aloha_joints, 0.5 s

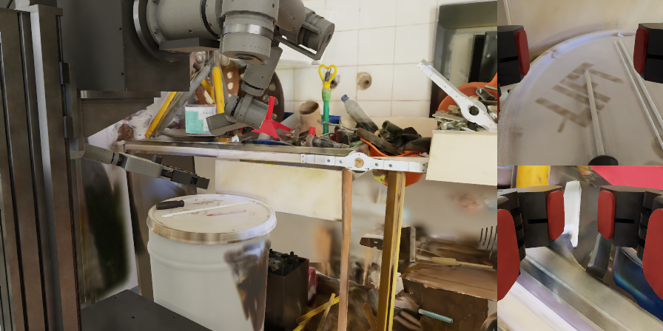R joints -8 105 114 74 -19 -59 -40, 626 142 59, 77 58 -25, 64 -73 26, 39. L joints -38 -95 122 -122 23 7 3, 448 177 -113, 86 -40 -33, -42 -91 -1, 106. Camera -597 -862 218, 78 60 -18, 61 -79 1
[-0.665, -1.661, 2.127, -2.135, 0.404, 0.124, 0.051, 1.00, -0.144, 1.831, 1.998, 1.299, -0.327, -1.027, -0.692, 0.37]

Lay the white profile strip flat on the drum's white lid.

[-0.661, -1.668, 2.122, -2.110, 0.403, 0.087, 0.057, 1.00, -0.247, 1.814, 2.061, 1.192, -0.377, -0.972, -0.755, 0.34]
